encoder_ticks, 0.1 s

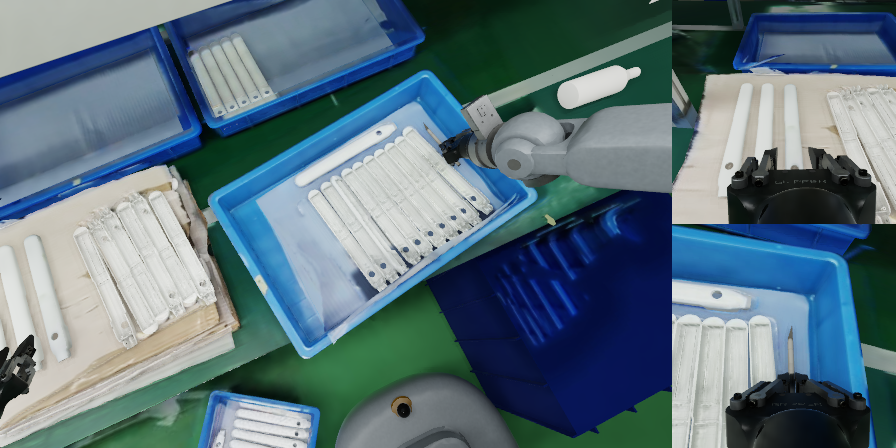R joints 20 55 -100 74 116 -18 27, 662 -285 33, 54 -8 -84, 18 -96 20, 7. L joints 55 -4 7 -87 -92 18 -6, 570 569 161, 74 6 -67, 8 -100 0, 38. Camera 364 103 760, 29 -12 -95, -41 -91 -1
2279,2678,910,2885,3363,1841,2356,7,2670,2000,2126,1059,1006,2258,1976,38

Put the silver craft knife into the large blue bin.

2276,2678,908,2881,3361,1842,2353,22,2670,2000,2126,1059,1006,2258,1976,40
